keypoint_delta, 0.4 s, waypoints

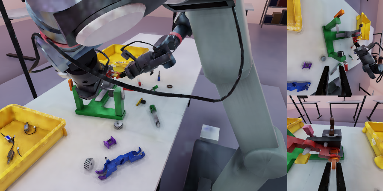R -115 446 891, -84 52 16, 21 4 98, 9. L -165 332 568, -2 79 62, 31 -58 75, 20. Camera 538, 0 54 84, 100 1 0

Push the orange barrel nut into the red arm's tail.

R496500501502500508498499491 L500500500501497504499502497
